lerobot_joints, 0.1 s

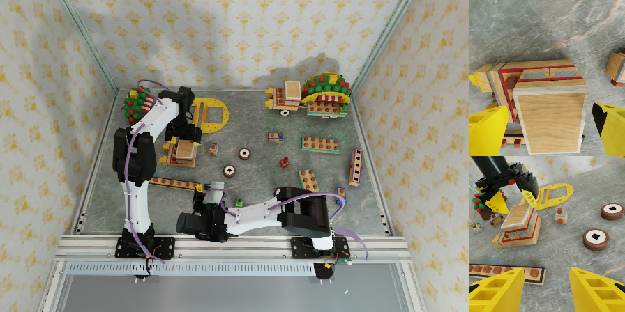R joints 86 111 67 -16 67 75, 179 90 116, 93 14 -34, 4 -96 -28, 43. L joints -13 122 103 -72 1 -12, 391 190 87, 0 -1 -100, -7 -100 1, 82. Camera -165 3 954, 49 -1 -87, 0 -100 1
{"right_j1.pos": 85.5, "right_j2.pos": 111.5, "right_j3.pos": 67.4, "right_j4.pos": -15.6, "right_j5.pos": 66.9, "right_j6.pos": 75.1, "right_grip.pos": 47, "left_j1.pos": -12.6, "left_j2.pos": 121.5, "left_j3.pos": 103.2, "left_j4.pos": -71.9, "left_j5.pos": 0.9, "left_j6.pos": -11.9, "left_grip.pos": 88}

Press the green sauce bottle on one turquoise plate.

{"right_j1.pos": 80.6, "right_j2.pos": 102.0, "right_j3.pos": 71.3, "right_j4.pos": -43.6, "right_j5.pos": 48.1, "right_j6.pos": 84.7, "right_grip.pos": 45, "left_j1.pos": -12.7, "left_j2.pos": 120.3, "left_j3.pos": 104.5, "left_j4.pos": -74.7, "left_j5.pos": 1.5, "left_j6.pos": -12.1, "left_grip.pos": 89}
